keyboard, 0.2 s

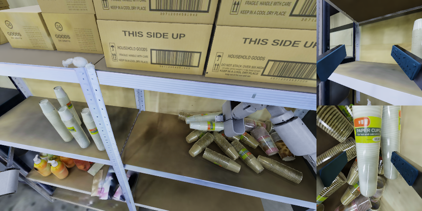R 319 567 543, 1 86 51, 7 -51 86, 76. L -696 573 384, -24 -41 88, 97 -1 26, 77. Base. Head 0 39. Camera 684, 0 63 78, 100 0 0

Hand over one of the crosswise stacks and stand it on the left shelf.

R> d3 f3 k1 x5 L> x1
